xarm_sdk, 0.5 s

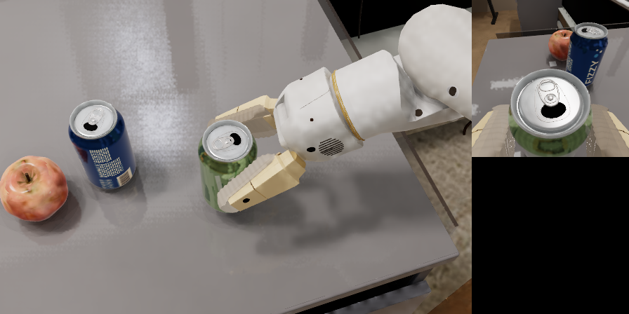R 522 -83 92, 15 85 -50, 98 -17 -1, 78. Camera 192 10 675, 49 -17 -85, -32 -95 0
arm.set_servo_cartesian([521.6, -83.4, 92.4, -179.3, -60.0, 79.3])
arm.set_gripper_position(422)

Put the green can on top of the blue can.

arm.set_servo_cartesian([559.3, -31.3, 195.8, -180.3, -60.0, 80.3])
arm.set_gripper_position(391)
